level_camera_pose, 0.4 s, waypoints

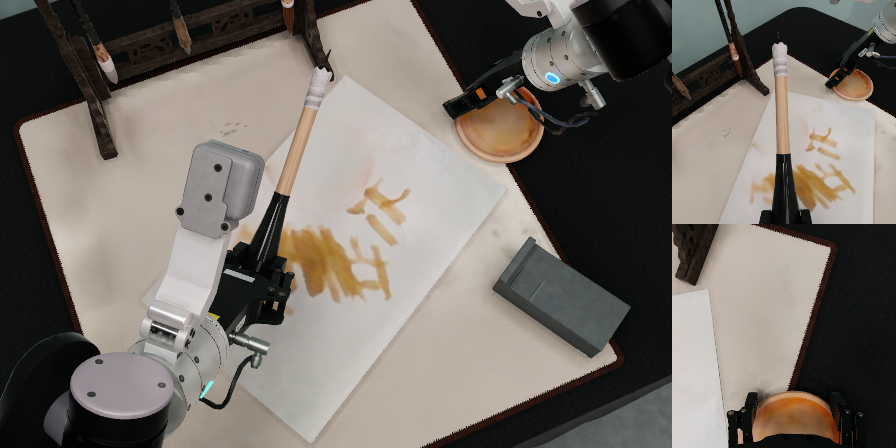R 160 792 479, -31 90 31, 76 4 65, 72. L -68 669 229, 26 70 66, 93 -1 -36, 29. Camera 812, 0 93 37, 100 0 0
R540698370469590531576504565072 L483667307526570566593499464029

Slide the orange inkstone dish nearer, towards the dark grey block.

R551698359469590531576504565072 L483667307526570567593500464000
